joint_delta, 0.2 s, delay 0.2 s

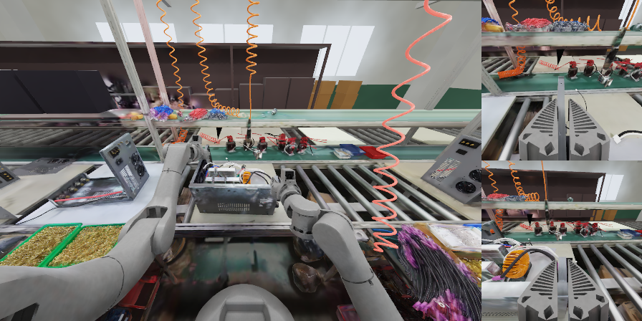R joints -62 -15 -15 -143 34 -56 -43, 576 -157 257, 91 -4 -41, -3 -100 1, 23. L joints 17 5 -1 -86 -1 60 -6, 833 259 258, 85 -3 -52, -4 -100 0, 26. Base. Camera 51 24 716, 84 0 -55, 0 -100 0

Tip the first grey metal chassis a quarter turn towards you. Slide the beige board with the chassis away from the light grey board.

R495474489523474570528477 L507498495491500474503474 B500500500
